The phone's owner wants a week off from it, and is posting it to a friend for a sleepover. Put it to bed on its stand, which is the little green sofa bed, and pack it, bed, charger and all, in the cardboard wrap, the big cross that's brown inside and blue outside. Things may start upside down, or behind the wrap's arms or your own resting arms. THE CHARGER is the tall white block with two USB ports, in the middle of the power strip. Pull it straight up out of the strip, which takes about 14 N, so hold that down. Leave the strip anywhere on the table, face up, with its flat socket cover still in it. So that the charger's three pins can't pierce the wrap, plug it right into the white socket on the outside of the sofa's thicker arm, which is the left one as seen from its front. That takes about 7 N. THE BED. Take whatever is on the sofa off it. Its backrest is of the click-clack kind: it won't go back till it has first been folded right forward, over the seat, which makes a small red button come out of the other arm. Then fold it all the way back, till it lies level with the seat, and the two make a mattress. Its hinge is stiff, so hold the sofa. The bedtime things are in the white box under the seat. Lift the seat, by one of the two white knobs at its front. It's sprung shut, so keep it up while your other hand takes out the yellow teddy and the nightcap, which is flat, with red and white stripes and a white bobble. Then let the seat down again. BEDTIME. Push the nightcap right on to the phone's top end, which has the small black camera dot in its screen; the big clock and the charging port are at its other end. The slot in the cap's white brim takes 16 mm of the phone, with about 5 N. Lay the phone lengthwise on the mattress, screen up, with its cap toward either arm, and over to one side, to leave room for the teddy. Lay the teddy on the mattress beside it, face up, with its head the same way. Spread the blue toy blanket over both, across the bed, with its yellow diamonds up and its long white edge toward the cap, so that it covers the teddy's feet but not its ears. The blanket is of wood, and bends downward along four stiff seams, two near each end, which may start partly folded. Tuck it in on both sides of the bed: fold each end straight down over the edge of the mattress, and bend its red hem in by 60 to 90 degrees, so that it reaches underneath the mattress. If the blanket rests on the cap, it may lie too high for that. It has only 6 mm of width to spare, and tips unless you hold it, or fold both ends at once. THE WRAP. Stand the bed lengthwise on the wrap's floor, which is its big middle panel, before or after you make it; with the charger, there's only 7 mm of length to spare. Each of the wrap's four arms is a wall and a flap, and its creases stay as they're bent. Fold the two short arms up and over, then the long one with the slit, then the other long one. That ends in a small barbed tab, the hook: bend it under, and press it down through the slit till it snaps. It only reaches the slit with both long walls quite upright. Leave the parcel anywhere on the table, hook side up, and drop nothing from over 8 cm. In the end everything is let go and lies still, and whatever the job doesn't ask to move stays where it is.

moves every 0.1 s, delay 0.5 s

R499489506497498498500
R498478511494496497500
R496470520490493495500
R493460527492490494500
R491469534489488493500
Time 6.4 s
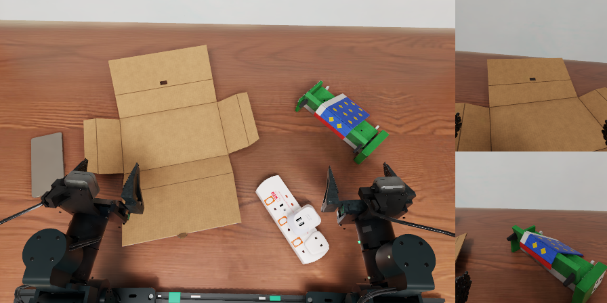C567 R564641302496513599600492505102 L449640303512512599599492489102

R490479537488487492500
R489485540488486492500
R488488542489487493500
R490486533495489495500
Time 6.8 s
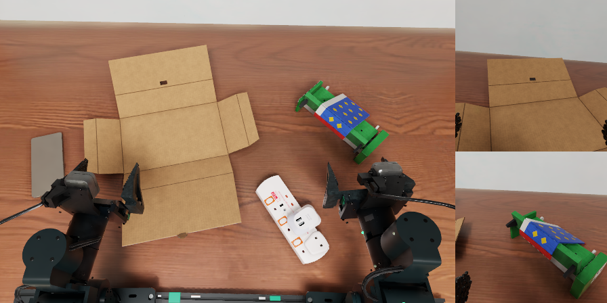C567 R564641308493531595599490510102 L449640303512512599599492489102

R490486533496490495500
R488491536494489495500
R488491537494490495500
R489493538494490495500
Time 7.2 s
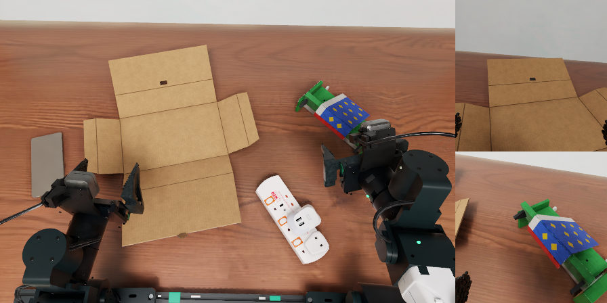C567 R562643320485553583596488524102 L449640303512512599599492489102

R489495541494490495500
R490495540495490496500
R490498540494490496500
R489500541493490495500
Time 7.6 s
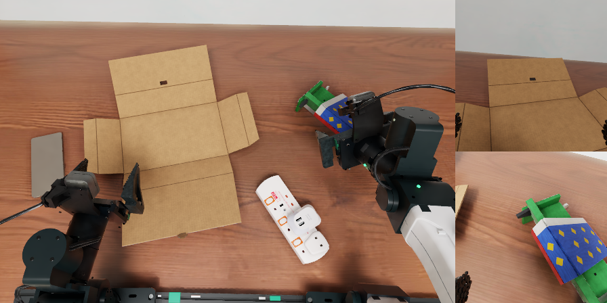C567 R560646330481565574593488534102 L449640303512512599599492489102

R489499540495490496500
R491502540494490495500
R492505541492490494500
R493503539495491495500
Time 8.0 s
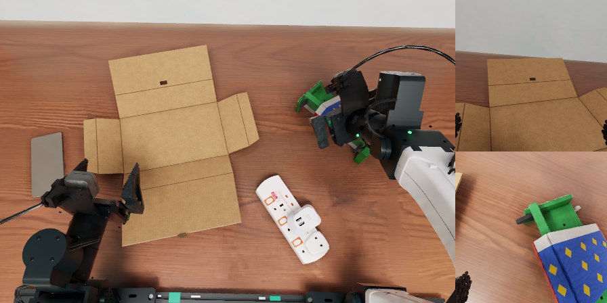C567 R558650340479576562590489543102 L449640303512512599599492489102

R493506537495491495500
R495507534493492494500
R495508534494492494500
R495508529496493495500
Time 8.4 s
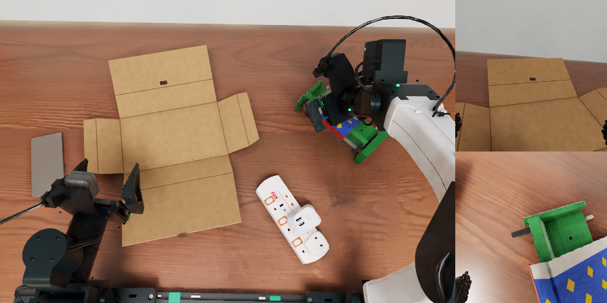C567 R556656351478586547585493553102 L449640303512512599599492489102

R496505524497494496500
R497502521498494497500
R497501519499495497500
R497500517500496497500
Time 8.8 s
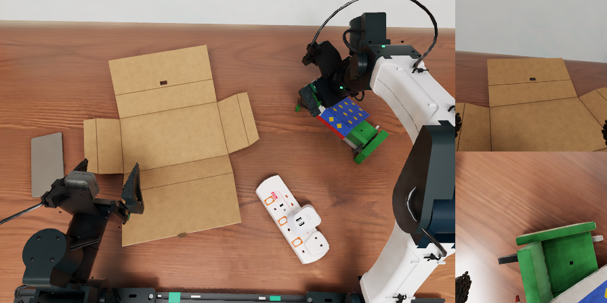C567 R555662360479592533580497560102 L449640303512512599599492489102

R497498514501497498500
R497498513501497498500
R497499512500497499500
R497501513500497499500
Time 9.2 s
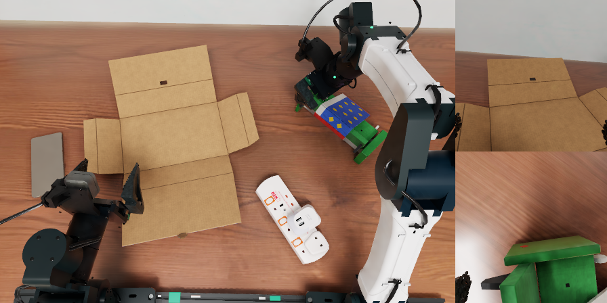C567 R554667364480595524577500564102 L449640303512512599599492489102

R497501512500497499500
R497498511
R497495510
R497494508
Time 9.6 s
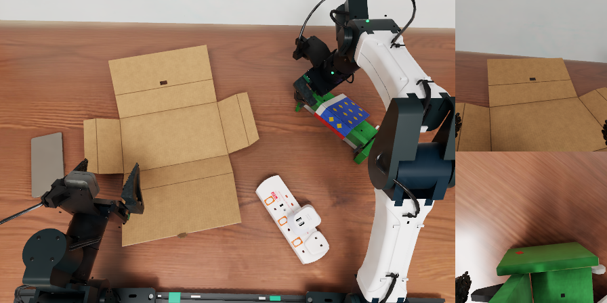C567 R554668366481596521575500566102 L449640303512512599599492489102

R497494507
R497495506
R497495506
R497495506
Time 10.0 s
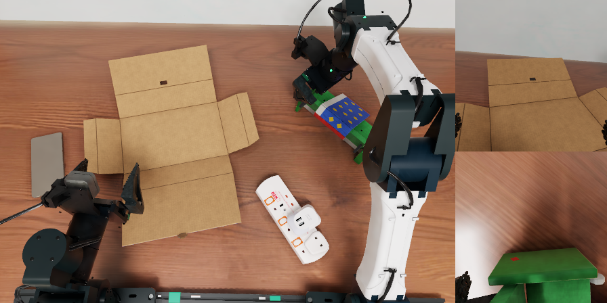C567 R554670368481596519574501567102 L449640303512512599599492489102

R497495506
R497495506
R497495506
R498496505
R499498504
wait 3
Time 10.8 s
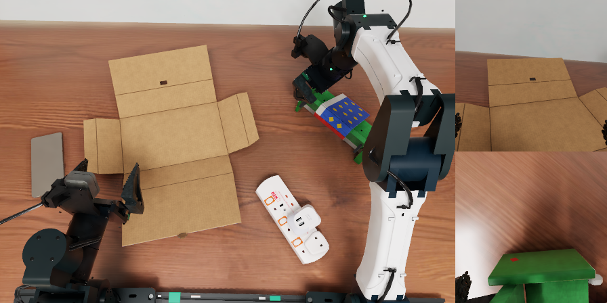C567 R554669369481596520574501568102 L449640303512512599599492489102

hold
hold
hold
hold
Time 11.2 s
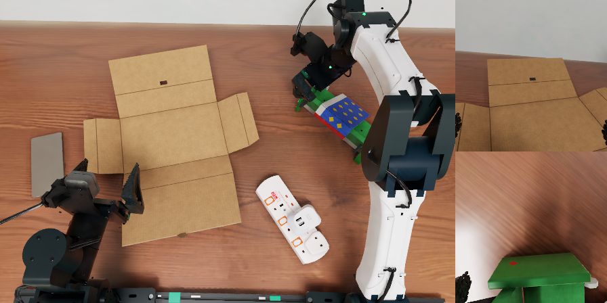C567 R554668369481596520573500568102 L449640303512512599599492489102

R500504500498501498500
R500507500497501497500
R499510500496501496500
R500511500496501495500
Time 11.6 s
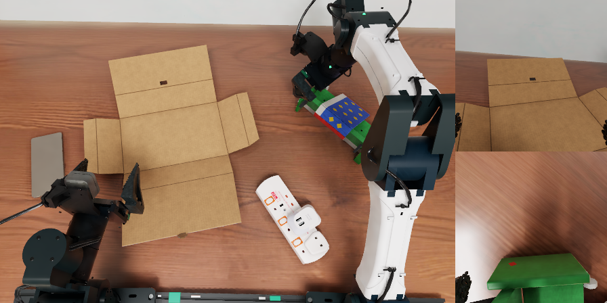C567 R554668370481596520573500568102 L449640303512512599599492489102

R500511501496502495500
R501510501496502494500
R502510501496502494500
R502509501496503495500
R502506501497503496500
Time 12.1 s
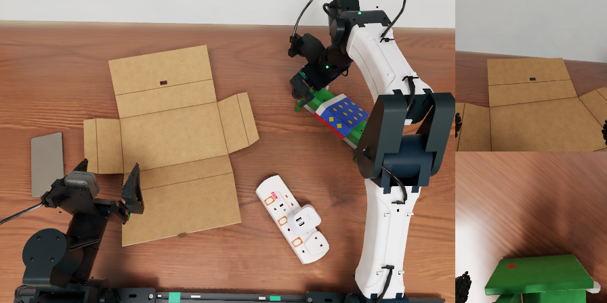C567 R553671370485597516573500569102 L449640303512512599599492489102

R503506502497503496500
R502506502497503496500
R502506502498503497500
R501507500498502497500
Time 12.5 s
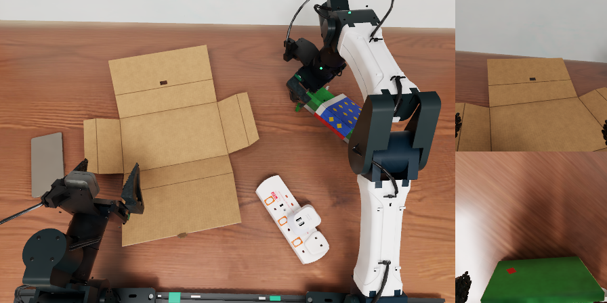C567 R553675370490599511572499569102 L449640303512512599599492489102

R501506500497502496500
R501504501498502497500
R501503502
hold
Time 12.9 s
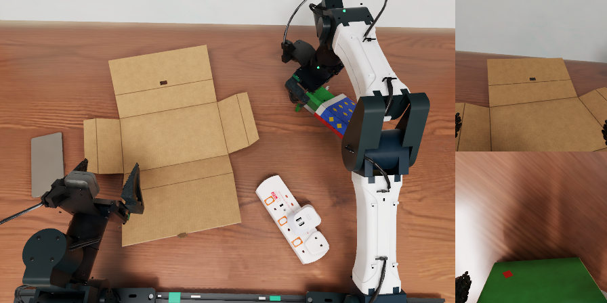C567 R553677370494600508572499569102 L449640303512512599599492489102

hold
hold
hold
hold
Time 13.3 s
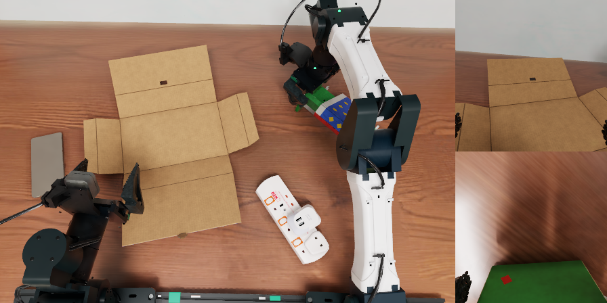C567 R553678370497600505572499570102 L449640303512512599599492489102

hold
R501498498
R503497497501500500500
R502499497
